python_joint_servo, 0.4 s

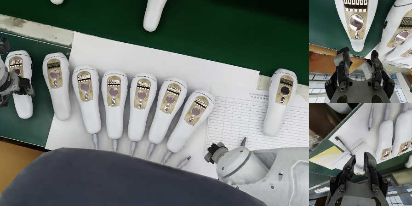R joints 27 -54 -60 -135 -66 -25 41, 229 -167 100, 12 7 -99, 53 84 12, 24. L joints -35 -32 77 -107 -60 29 -23, 267 381 78, -10 -5 -99, 44 -90 0, 59. Camera 190 -10 974, 16 4 -99, 24 -97 0
right.servo_j([0.475, -0.943, -1.051, -2.362, -1.148, -0.442, 0.717])
right.gripper.move(0.024)
left.servo_j([-0.609, -0.552, 1.346, -1.869, -1.054, 0.502, -0.408])
left.gripper.move(0.059)

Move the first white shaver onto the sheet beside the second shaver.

left.servo_j([-0.575, -0.554, 1.348, -1.825, -1.040, 0.460, -0.430])
left.gripper.move(0.058)
